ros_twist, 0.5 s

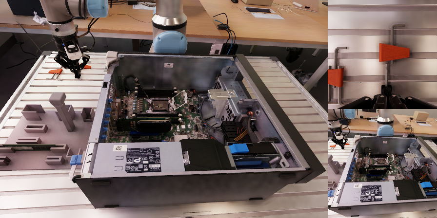R 129 -367 13, 3 0 -100, 1 100 0, 2. Camera 767 -94 484, -68 10 -73, 7 99 7

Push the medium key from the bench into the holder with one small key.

twist: {linear: {x: -0.005, y: 0.001, z: 0.003}, angular: {x: 0.02, y: 0.03, z: 0.02}}
gripper: {position: 0.000}
